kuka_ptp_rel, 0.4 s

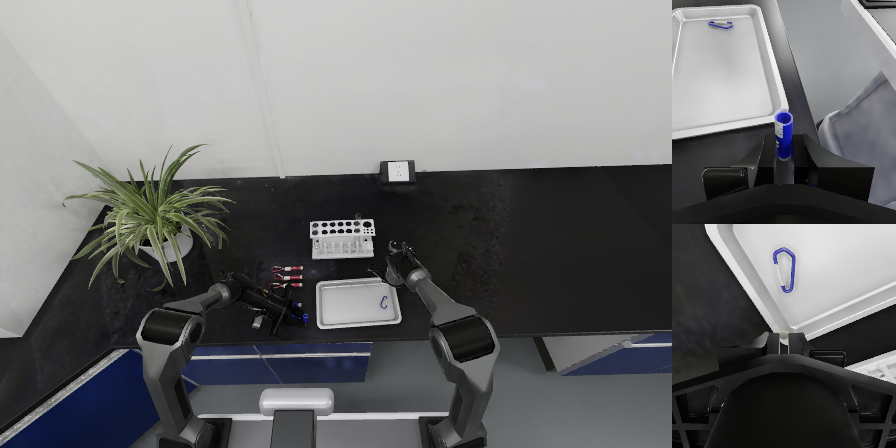R joints 16 110 -75 -7 47 43, 402 -210 70, 27 -3 -96, 39 92 8, 7. L joints -11 116 -61 -60 61 -52, 295 72 46, -16 -74 -65, -99 16 6, 12. Camera -56 -58 921, 63 2 -77, 0 -100 -3

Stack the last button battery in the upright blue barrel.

R: PTP_REL {A1 6.41, A2 1.33, A3 -4.30, A4 3.12, A5 3.38, A6 -2.64}
R: GRIP(3.7)
L: GRIP(0.0)
